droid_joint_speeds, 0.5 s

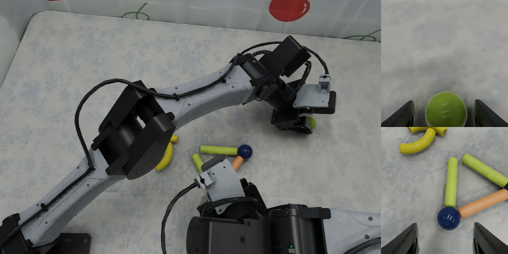R joints 89 74 44 -40 33 49, 99 -47 100, 55 28 -78, 53 -85 7, 49. L joints -55 155 135 -32 36 37, 288 -268 34, -19 -74 -64, -97 25 0, 51. Camera -20 -1 678, 41 1 -91, 1 -100 -1

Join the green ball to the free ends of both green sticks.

[0.00, 0.00, 0.00, 0.00, 0.00, 0.00, 0.50, 0.00, 0.00, -0.01, 0.00, 0.00, 0.00, 0.47]
